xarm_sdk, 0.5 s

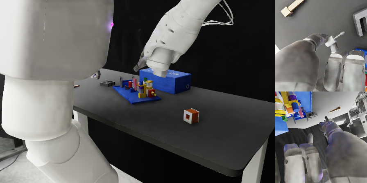R 307 -88 156, 10 65 -76, -92 -24 -32, 28, tips -42 -81 195, -39 -115 195, -19 -80 97, 0 -82 92, 20 -87 81. L 309 224 67, 12 31 -94, 45 -86 -23, 11, tips -39 90 191, -38 109 193, -17 78 100, 1 80 93, 21 82 84. Camera -416 -699 347, 73 62 -30, 65 -76 0
right.set_servo_cartesian([307.5, -87.8, 155.7, -157.1, 34.8, -61.9])
right.set_gripper_position(252)
right.move_thumb(-41.9, -80.9, 195.3)
right.move_index(-38.6, -115.1, 194.9)
right.move_middle(-19.2, -79.8, 96.6)
right.move_ring(0.2, -82.0, 92.4)
right.move_little(20.0, -87.4, 80.9)
left.set_servo_cartesian([309.4, 223.8, 67.5, -166.4, -13.8, 24.3])
left.set_gripper_position(99)
left.move_thumb(-38.6, 90.4, 191.1)
left.move_index(-38.0, 109.3, 193.1)
left.move_middle(-16.6, 78.2, 100.3)
left.move_ring(1.2, 79.6, 93.0)
left.move_little(20.8, 82.4, 84.1)

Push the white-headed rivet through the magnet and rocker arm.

right.set_gripper_position(264)
right.move_thumb(-41.8, -81.2, 195.2)
right.move_index(-38.3, -114.3, 194.7)
right.move_middle(-19.2, -79.9, 96.5)
right.move_little(20.0, -87.5, 80.9)
left.set_servo_cartesian([309.5, 213.2, 65.5, -166.0, -14.0, 21.2])
left.set_gripper_position(0)
left.move_ring(1.2, 79.7, 92.9)
